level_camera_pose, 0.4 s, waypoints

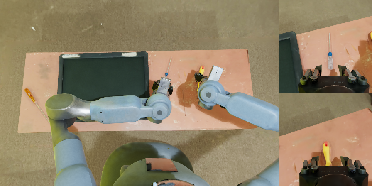R 320 1020 330, 19 85 49, 93 0 -36, 57. L 122 1024 298, 17 81 56, 95 0 -30, 43. Camera 1095, 0 97 23, 100 0 0
R580755332519585549593500464057 L530756324517581556595500470043

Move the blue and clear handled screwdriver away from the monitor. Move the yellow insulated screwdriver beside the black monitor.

R582769342515585551596500473058 L534769333517581556596500471044
